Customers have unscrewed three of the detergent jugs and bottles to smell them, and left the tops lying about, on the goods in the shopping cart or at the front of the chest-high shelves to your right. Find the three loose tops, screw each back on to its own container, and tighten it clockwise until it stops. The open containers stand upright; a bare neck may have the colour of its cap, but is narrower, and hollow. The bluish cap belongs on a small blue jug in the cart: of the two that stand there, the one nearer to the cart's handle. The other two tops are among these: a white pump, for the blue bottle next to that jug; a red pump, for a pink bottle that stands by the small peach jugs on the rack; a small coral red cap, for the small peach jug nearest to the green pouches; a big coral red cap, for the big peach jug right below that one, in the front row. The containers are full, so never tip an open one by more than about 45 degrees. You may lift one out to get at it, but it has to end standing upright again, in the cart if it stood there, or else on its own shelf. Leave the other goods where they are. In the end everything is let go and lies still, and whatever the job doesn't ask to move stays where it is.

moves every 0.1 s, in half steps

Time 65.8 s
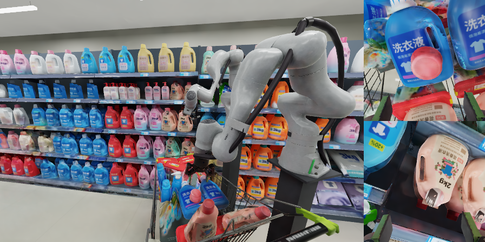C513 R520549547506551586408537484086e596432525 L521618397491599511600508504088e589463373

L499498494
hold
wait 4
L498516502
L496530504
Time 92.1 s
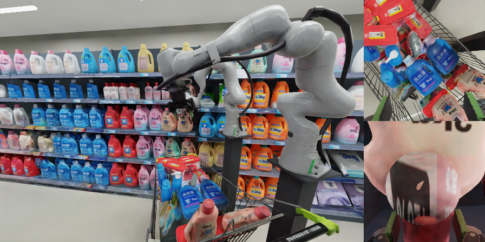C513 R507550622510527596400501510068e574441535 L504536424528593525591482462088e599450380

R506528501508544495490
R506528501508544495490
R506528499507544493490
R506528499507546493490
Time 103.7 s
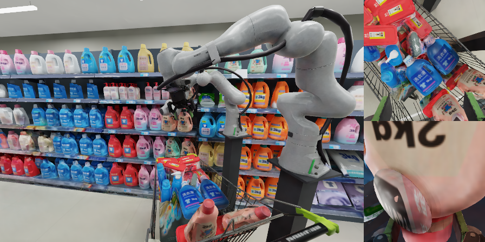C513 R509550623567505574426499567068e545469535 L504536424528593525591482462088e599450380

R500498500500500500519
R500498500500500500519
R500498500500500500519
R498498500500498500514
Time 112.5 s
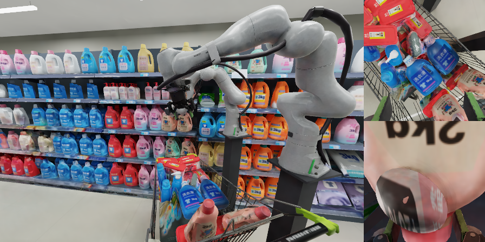C513 R507549624547506588412498548068e552460533 L504536424528593525591482462088e599450380

R502480500
R502482500
R504482500
R504482500
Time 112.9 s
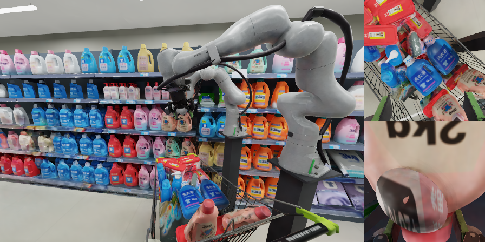C513 R507549624547507588412498548068e553459533 L504536424528593525591482462088e599450380

R504484500
R502486500
R502488500
R500492500
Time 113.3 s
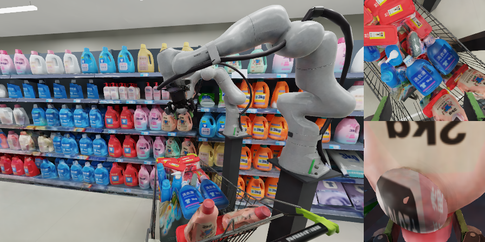C513 R508547624548505588412498548068e553459533 L504536424528593525591482462088e599450380

R498496498
hold
hold
hold
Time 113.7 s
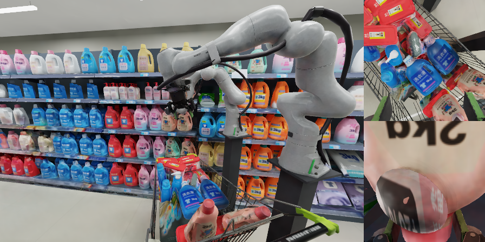C513 R508547624547505588412498547068e553459532 L504536424528593525591482462088e599450380

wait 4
R500508502
R500514502
R500518502
R500524502
R498530502
R498534502
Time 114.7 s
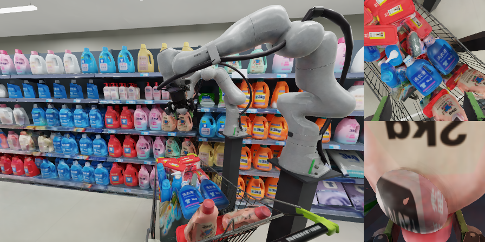C513 R508547623547504588412499547068e553459532 L504536424528593525591482462088e599450380

R498534502500510502490
R498532500500518502490
R496530500500528504490
R496526500500534504490
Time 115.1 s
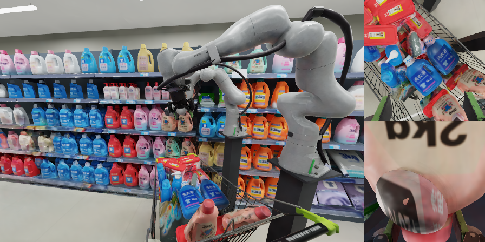C513 R509549623552504585415499553068e551461532 L504536424528593525591482462088e599450380

R492526501500526502490
R490526503498518502490
R492528501498512502490
R496526498498510502490
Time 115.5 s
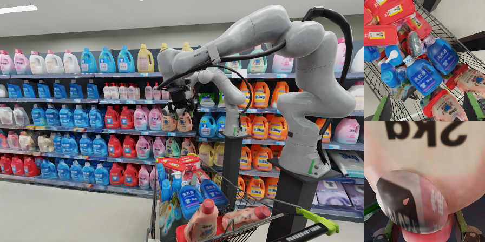C513 R508549624557503582418498558068e548465533 L504536424528593525591482462088e599450380

R498524498498510502490
R500524498498508500490
R498524500498506500490
R498522500
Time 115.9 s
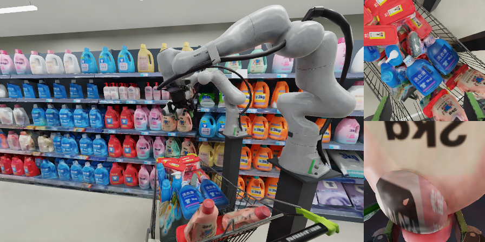C513 R508549624560503580420498560068e547466533 L504536424528593525591482462088e599450380

R500522498
R500522498
R500522498
R500522498
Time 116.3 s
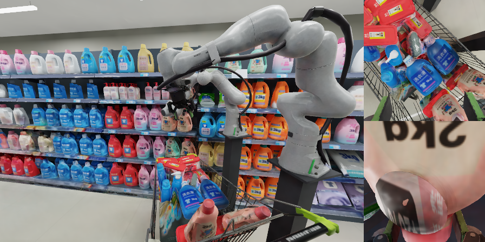C513 R508549624561502579421498561068e546468534 L504536424528593525591482462088e599450380

R500522498
R500520498
R500520498
R500520498
R500520498
R500520498
R500524498
R500528498
R502528498496504504490
R502528498496510504490
R502528498496516504490
R502528496498518502490
R500528496498514500490
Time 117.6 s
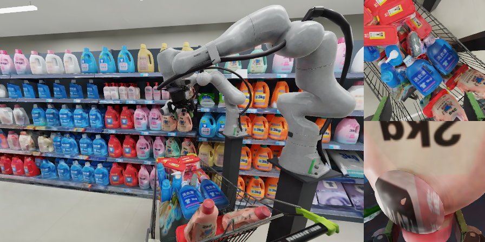C513 R508549624566504575425497566068e546469535 L504536424528593525591482462088e599450380

R500528498498510498490
R500528498498506498490
R500528498
R500528498
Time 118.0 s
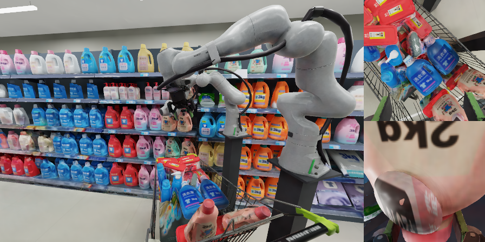C513 R508549623568503574426497568068e544471535 L504536424528593525591482462088e599450380

R500528498
R500528498
R500528498
R500528498
R500528498
R500528498
R500528498
R500528498
R500514500498500500490
R500498502500500500490
R500498502500500500519
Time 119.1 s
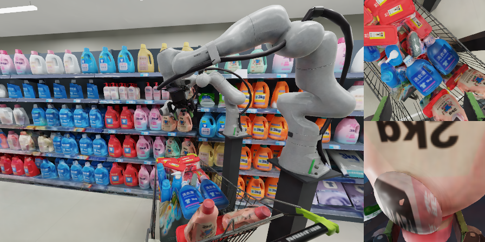C513 R508549623568502573427497568068e544472535 L504536424528593525591482462088e599450380

R500498500500500500519
R500498500500500500519
R498498502500500500514
R498496502
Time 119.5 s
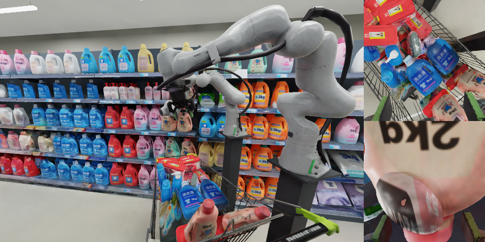C513 R508550623568503573427497568087e544472535 L504536424528593525591482462088e599450380

R500496504
R500496504
R500496504
R500496504
R500496504
R500498504
R496498496500488498500
R491500489496476498500
R486498481494460499500
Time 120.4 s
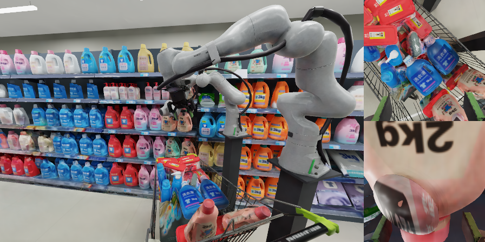C513 R507550623567503574426497567087e544472535 L504536424528593525591482462088e599450380

R488494475494448499500
R498488474494444499500
R508486477492442501500
R517486488492442501500
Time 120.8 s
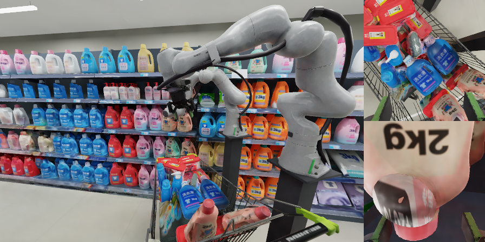C513 R502551622548503588412500548087e548465531 L504536424528593525591482462088e599450380

R524488500492440503500
R527490509492442503500
R528492517492442501500
R521492514492452501500
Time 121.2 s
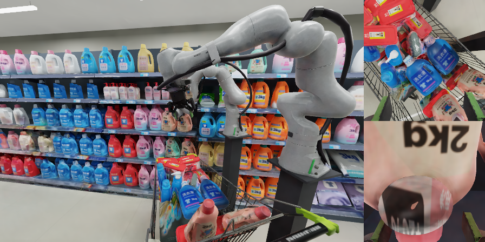C513 R504551625520504598402501520087e558454532 L504536424528593525591482462088e599450380

R517494506494462503500
R511494493494474503500
R509494485494482503500
R506496483496488502500
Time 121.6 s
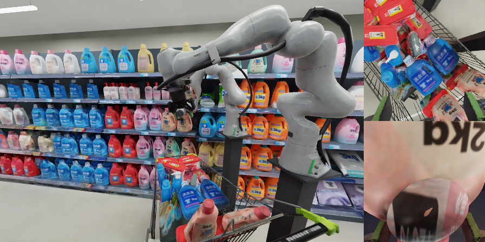C513 R505551627511505599401501511087e562450533 L504536424528593525591482462088e599450380

R505494485496490502500
R503494486496490502500
R503494486496490502500
R507494485496492502500
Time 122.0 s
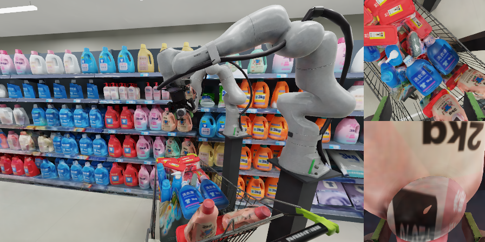C513 R505551626509506599400501509087e563449533 L504536424528593525591482462088e599450380

R509494489498494502500
R507496493
hold
hold
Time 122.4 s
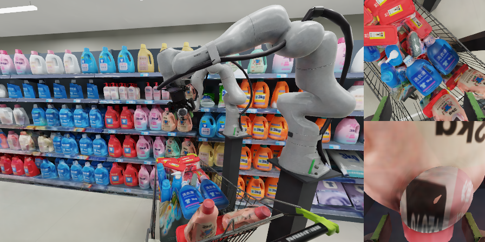C513 R507550624506507600400500506087e566447533 L504536424528593525591482462088e599450380

R496502502
R494502503
R494502503
R494502503
R494502503
R494502503
R494502503
R494502503
R494502503500502500460
R496504502500502500460
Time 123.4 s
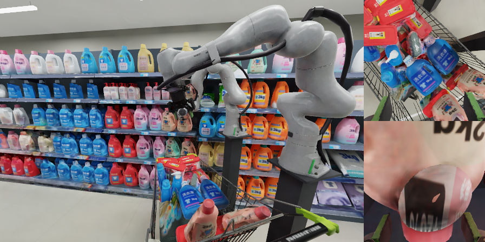C513 R506549624506507600400500506086e566446533 L504536424528593525591482462088e599450380

R496504502500502500460
R500506502500502498460
R500506502500502498460
R500506502500502498460
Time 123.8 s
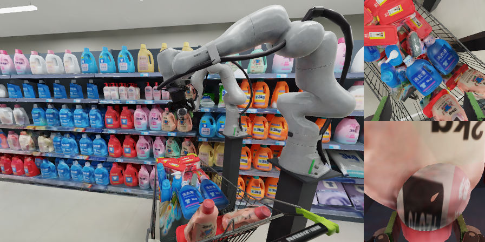C513 R506549625506507600400500506067e566447533 L504536424528593525591482462088e599450380

R500506502500502498460
R500506502
R500506502
R500506502
R500506502
R500518502
R500528502
R502530502500510500490
R502530500498520500490
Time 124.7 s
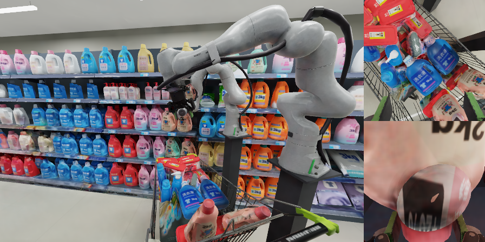C513 R506549625508506600400499508067e564448533 L504536424528593525591482462088e599450380

R504530500498528500490
R506530499496532498490
R506530499496534496490
R506530499494534497490
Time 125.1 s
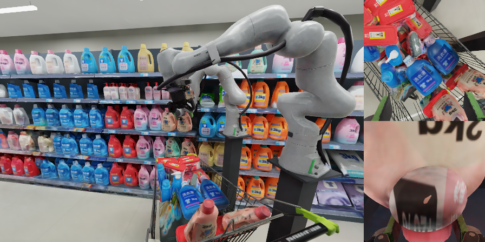C513 R506549625522504597403498523067e560452532 L504536424528593525591482462088e599450380

R506530499494536497490
R506530499494536497490
R506530499494536499490
R506530497492536499490
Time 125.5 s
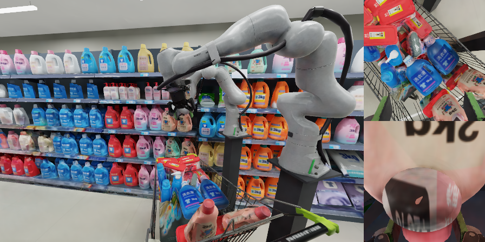C513 R507549625538504592408498538067e555457532 L504536424528593525591482462088e599450380

R504530500492526499490
R504530500492516499490
R504530500492508499490
R504530500490504499490
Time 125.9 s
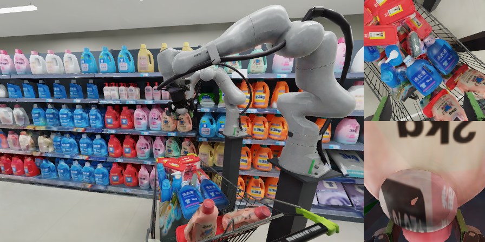C513 R507549624545503589411498545067e552460532 L504536424528593525591482462088e599450380

R504530500490504501490
R502530500490504501490
R502530500490504501490
R502530500490504501490
R502530500490504501490
R502530500490504501490
R502530500490504501490
R502530500490504501490
R502530500490504501490
R504530500490512501490
R504528500490518501490
R506528497490526501490
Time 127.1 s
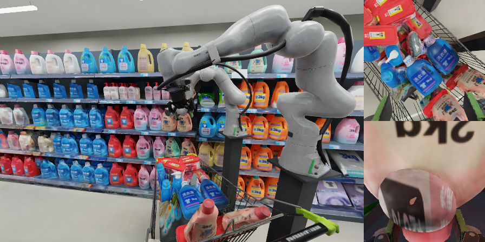C513 R507549624548503587413498548067e551461532 L504536424528593525591482462088e599450380

R506528497490528499490
R506528497490530499490
R506528497492530501490
R504528498492522501490
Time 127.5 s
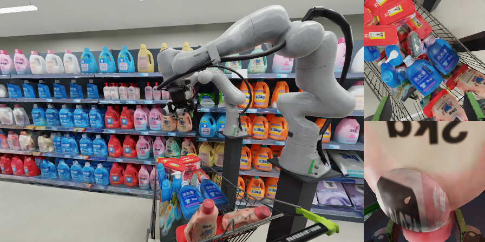C513 R507549624558504582418498558067e548465533 L504536424528593525591482462088e599450380

R504528498490514501490
R504530498490508501490
R502530498490506501490
R502530498490504501490
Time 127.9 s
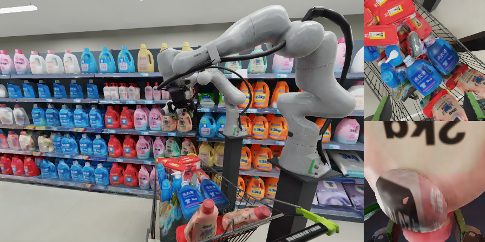C513 R507549624561503579421498561067e547468534 L504536424528593525591482462088e599450380

R502530498490504501490
R502530498490504501490
R502530500488504501490
R502530500488504501490
R504530500488504503490
R502530498490504503490
R504530498490504503490
R504530498490504503490
R502512500494502501490
R500492502500500500490
R500494502500500500520
R500494502500500500520
R500494502500500500520
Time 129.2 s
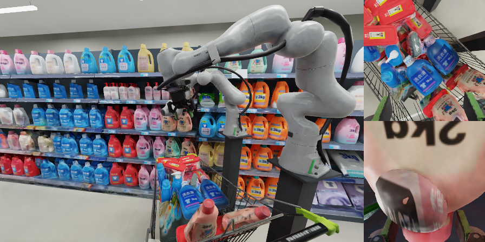C513 R507549624561502579421498561080e546468534 L504536424528593525591482462088e599450380

R500492500500500500514
R500492500
R500492500
R500492500
R502492502
R502492500
R504494500
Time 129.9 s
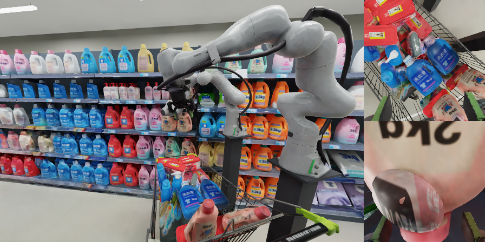C513 R507549625561502579421498561087e546468534 L504536424528593525591482462088e599450380

R504494498
R490494481498500500500
R476496464494500501500
R463496445492498501500
R455498432490496501500
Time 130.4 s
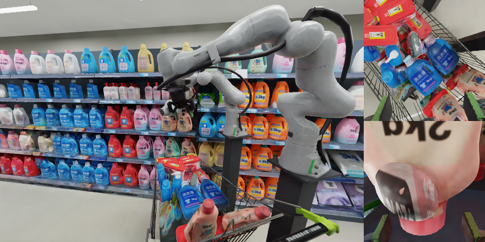C513 R504549622560503580420497560087e546468534 L504536424528593525591482462088e599450380

R474500440490476499500
R496502454492460499500
R517502470494442497500
R538504478494432499500
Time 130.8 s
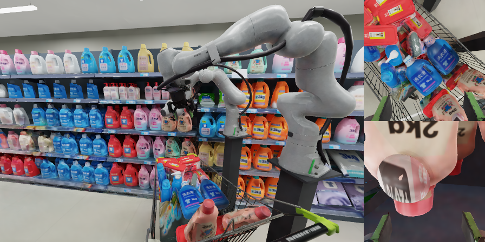C513 R497548616546503589411499546087e549464530 L504536424528593525591482462088e599450380

R554506481492428501500
R563508482490428501500
R565508484488428501500
R563508486488428501500
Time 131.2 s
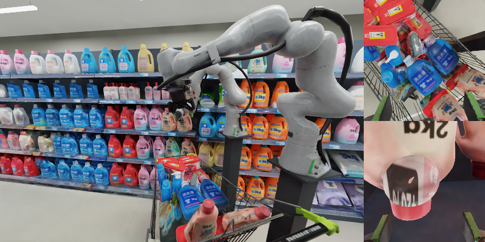C513 R499548615510502600400501510087e561450529 L504536424528593525591482462088e599450380

R561508490488430499500
R559508490490434499500
R545508508490454499500
R533510525490472501500
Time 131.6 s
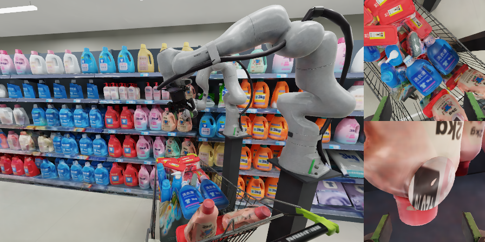C513 R504549616474503597403502474087e574441533 L504536424528593525591482462088e599450380

R512508541490488501500
R499508554492496501500
R497508549492500501500
R494508541494500503500
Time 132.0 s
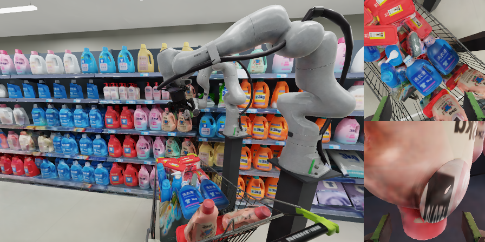C513 R505549623469505595405501469087e576440536 L504536424528593525591482462088e599450380

R494510525
R497514514
R499516508
R501516508
R501516508
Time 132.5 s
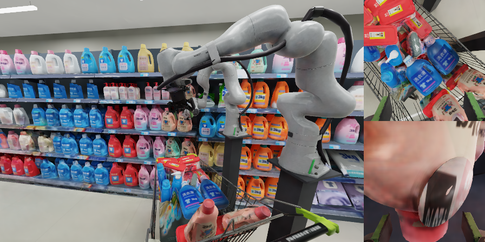C513 R504548624469505595405501469087e576440537 L504536424528593525591482462088e599450380

R501516508
R501514508
R501510506
R498506504
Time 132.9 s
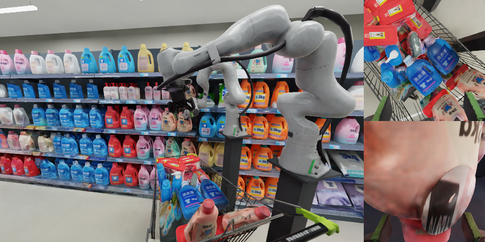C513 R504550625469507595405500469087e575440537 L504536424528593525591482462088e599450380

hold
hold
hold
hold
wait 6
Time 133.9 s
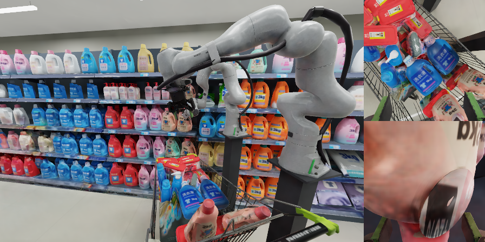C513 R504550626469506595405500469087e575441537 L504536424528593525591482462088e599450380

R502498498500500500460
R502498498500500500460
R502498498500500500460
R502498498500500500460
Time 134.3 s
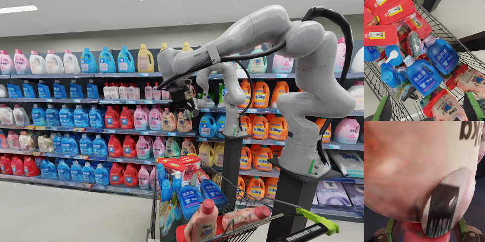C513 R504550626469507595405500469068e575441537 L504536424528593525591482462088e599450380

R502498498500500500460
R502498498500500500460
R502498498500500500460
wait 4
R502504498
R502508498
R504512498500512500490
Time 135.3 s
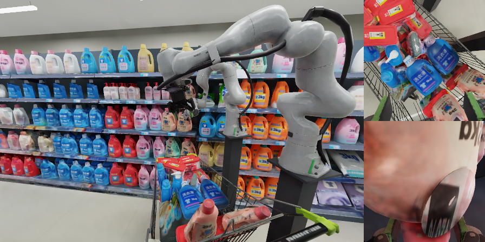C513 R504550626469507595405500469068e575441537 L504536424528593525591482462088e599450380

R504514500500524500490
R506516499500536500490
R504518502502542496490
R502516502502544496490
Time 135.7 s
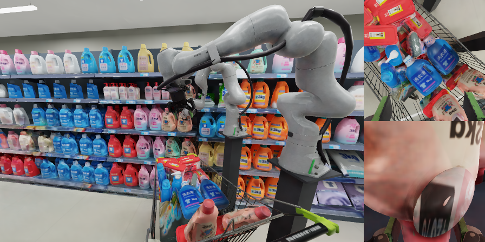C513 R505550625480508598402498480068e573442536 L504536424528593525591482462088e599450380

R502516502504544496490
R502516502504544496490
R502516502504546496490
R502516502504546496490
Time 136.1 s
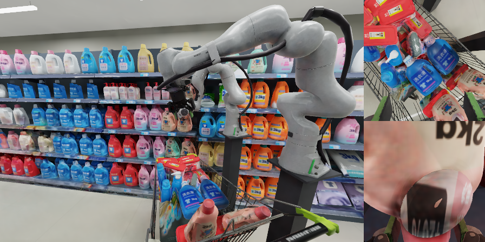C513 R506550625501508600400498501068e567445534 L504536424528593525591482462088e599450380

R502516502502546496490
R500516500502546496490
R500516500502546496490
R500516500502546496490
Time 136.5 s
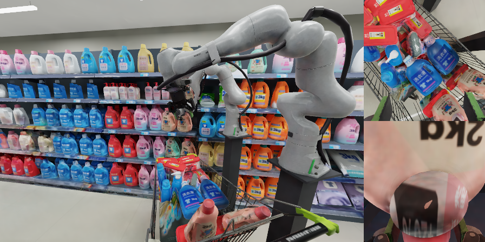C513 R507550625521508597402498521068e561450533 L504536424528593525591482462088e599450380

R500516500502546496490
R498516500502536496490
R498516500500524496490
R496516502500514496490
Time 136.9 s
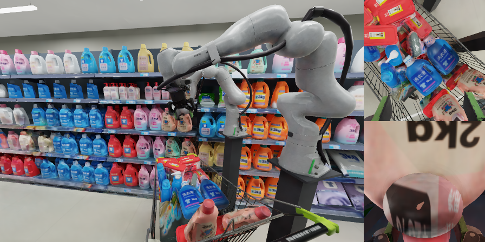C513 R507550625537507593407498537068e556456533 L504536424528593525591482462088e599450380

R496516502498510496490
R496516502498508496490
R496516502498508496490
R496516502498508496490
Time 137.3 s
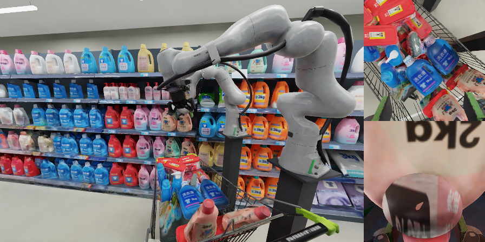C513 R507550625539507592408499539068e555457533 L504536424528593525591482462088e599450380

R496516500
R496516500
R496516500
R498518500
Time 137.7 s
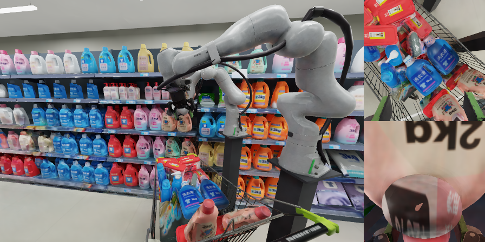C513 R507550625542505591409500542068e553458534 L504536424528593525591482462088e599450380

R498518502
R498518502
R498518502
R500520500496504500490
R500524500496510500490
R500524500496518500490
